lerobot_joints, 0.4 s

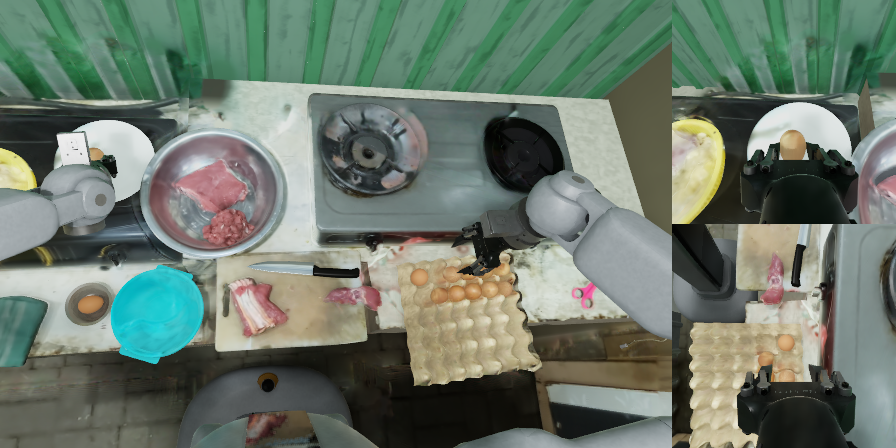R joints -104 -22 45 105 26 -11 -61, 361 -392 294, -2 15 -99, 100 6 -1, 55. L joints 144 36 -71 -98 -128 1 -46, 603 370 249, 61 24 -75, 20 -97 -15, 40. Camera 147 20 1137, 32 -17 -93, -6 -99 16
{"right_j1.pos": -104.2, "right_j2.pos": -21.9, "right_j3.pos": 44.8, "right_j4.pos": 104.7, "right_j5.pos": 26.4, "right_j6.pos": -11.0, "right_j7.pos": -60.5, "right_grip.pos": 54, "left_j1.pos": 143.8, "left_j2.pos": 36.4, "left_j3.pos": -70.5, "left_j4.pos": -98.4, "left_j5.pos": -128.4, "left_j6.pos": 1.3, "left_j7.pos": -45.9, "left_grip.pos": 39}

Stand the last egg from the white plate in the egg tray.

{"right_j1.pos": -116.2, "right_j2.pos": -31.8, "right_j3.pos": 57.4, "right_j4.pos": 97.9, "right_j5.pos": 46.6, "right_j6.pos": -7.9, "right_j7.pos": -61.9, "right_grip.pos": 57, "left_j1.pos": 143.4, "left_j2.pos": 37.7, "left_j3.pos": -63.5, "left_j4.pos": -116.0, "left_j5.pos": -103.0, "left_j6.pos": -11.5, "left_j7.pos": -54.4, "left_grip.pos": 29}
